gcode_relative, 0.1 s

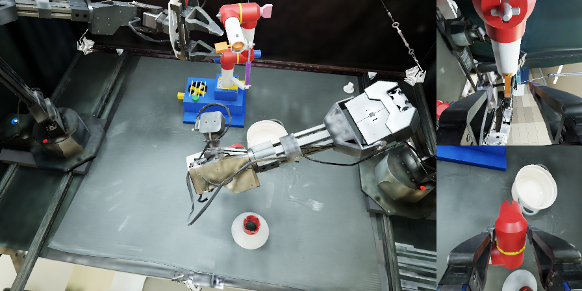R -42 -24 124, 68 -19 -71, 4 -95 30, 42. L 116 32 334, -26 -96 -3, -4 -2 100, 52. Camera -426 -59 777, 53 9 -84, 15 -99 -2

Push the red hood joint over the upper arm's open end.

T1 G91 G1 X9.0 Y-1.0 Z14.0 A-3.5 B-2.8 C5.4 S0.0
T2 G91 G1 X2.6 Y13.1 Z0.4 A0.0 B-0.5 C-0.2 S52.3
